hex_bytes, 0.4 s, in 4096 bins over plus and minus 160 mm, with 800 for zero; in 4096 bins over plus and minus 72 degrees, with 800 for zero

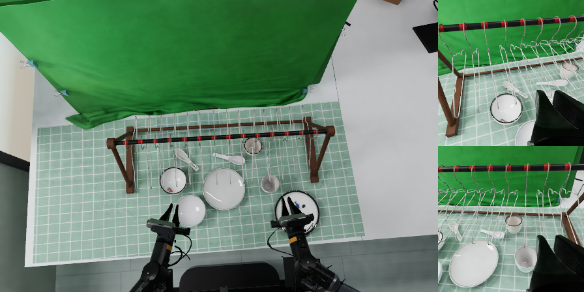R 232 1245 114, -17 36 92, 99 2 17, 14. L -154 1243 92, 18 36 91, 98 0 -19, 14. Camera 1524, 0 97 24, 100 0 0

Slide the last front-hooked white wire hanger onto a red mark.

8067FD7F67FC802806DA2800800800800800800DA7
